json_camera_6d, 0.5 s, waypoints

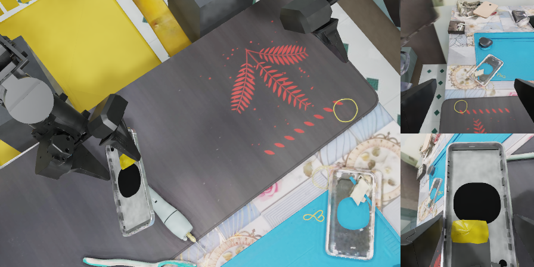R -126 47 772, 71 58 39, -67 42 61, 73. L 219 -126 643, 44 79 43, -83 54 -14, 86. Camera 875, 0 -26 -97
{"right": {"position": [-0.126, 0.047, 0.772], "rotation": [-0.189, 0.696, -0.693, -0.674, 0.422, 0.607], "gripper": 0.073}, "left": {"position": [0.219, -0.126, 0.643], "rotation": [0.339, 0.295, -0.893, -0.830, 0.542, -0.135], "gripper": 0.086}}

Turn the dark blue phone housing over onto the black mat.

{"right": {"position": [-0.073, -0.019, 0.716], "rotation": [-0.228, 0.898, -0.377, -0.262, 0.316, 0.912], "gripper": 0.067}, "left": {"position": [0.219, -0.126, 0.643], "rotation": [0.338, 0.296, -0.893, -0.830, 0.542, -0.135], "gripper": 0.086}}
